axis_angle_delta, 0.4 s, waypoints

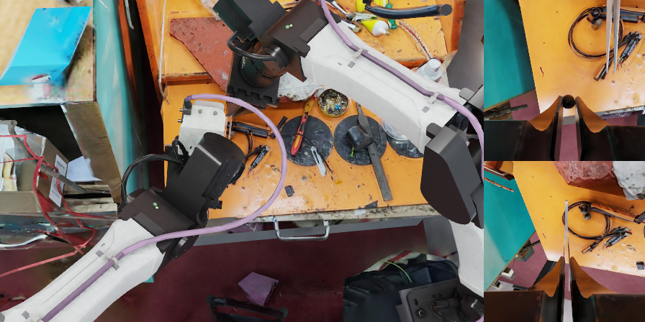R 362 -2 110, 19 30 -93, -31 -89 -35, 5. L 269 73 93, 64 -17 -75, -31 -95 -5, 13. Camera 13 58 969, 29 -6 -96, -21 -98 0

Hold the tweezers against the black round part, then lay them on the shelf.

right position: -0.5 1.9 0.7; rotation: 0.43 0.19 -0.88 2.8; gripper: 0.0
left position: 0.0 -0.6 2.4; rotation: -0.43 -0.36 -0.83 10.0; gripper: 0.0
